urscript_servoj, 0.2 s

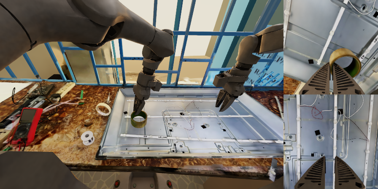R joints 46 -58 -154 -89 29 -11 64, 264 -423 106, 0 0 -100, 100 3 0, 29. L joints -23 -11 129 -58 -74 79 -51, 241 54 86, -11 25 -96, -90 -43 -1, 7. Base. Camera -219 26 545, 81 -1 -59, 0 -100 1
servoj([0.8111, -1.0065, -2.6956, -1.5471, 0.5054, -0.1876, 1.1119]) # right
rq_move(193) # right
servoj([-0.3931, -0.1891, 2.2435, -1.0129, -1.2959, 1.3713, -0.8923]) # left
rq_move(241) # left
set_base([0.000, 0.000, 0.0000])

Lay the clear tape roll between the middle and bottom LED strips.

rq_move(192) # right
servoj([-0.3705, -0.2616, 2.3232, -0.9373, -1.3673, 1.3263, -0.8888]) # left
rq_move(253) # left
set_base([0.000, 0.000, -0.0001])
